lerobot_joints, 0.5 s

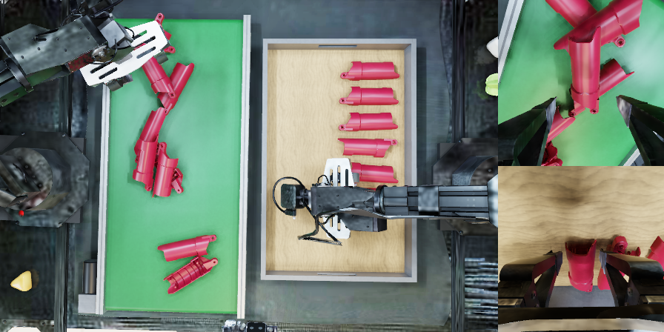R joints 3 14 25 2 73 3, -25 -195 31, 0 -40 -92, 100 0 0, 44. L joints 40 -6 26 4 65 -81, 213 220 138, 11 -4 -99, 47 -88 8, 57. Camera 10 -1 885, 3 3 -100, 2 -100 -3
{"right_j1.pos": 3.0, "right_j2.pos": 14.1, "right_j3.pos": 25.2, "right_j4.pos": 1.5, "right_j5.pos": 73.2, "right_j6.pos": 3.4, "right_grip.pos": 68, "left_j1.pos": 39.9, "left_j2.pos": -6.1, "left_j3.pos": 25.6, "left_j4.pos": 4.1, "left_j5.pos": 64.6, "left_j6.pos": -81.4, "left_grip.pos": 87}

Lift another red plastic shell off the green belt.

{"right_j1.pos": 2.8, "right_j2.pos": 10.8, "right_j3.pos": 22.6, "right_j4.pos": 1.7, "right_j5.pos": 77.3, "right_j6.pos": 3.1, "right_grip.pos": 67, "left_j1.pos": 43.6, "left_j2.pos": -1.4, "left_j3.pos": 32.0, "left_j4.pos": 1.8, "left_j5.pos": 51.4, "left_j6.pos": -77.2, "left_grip.pos": 86}
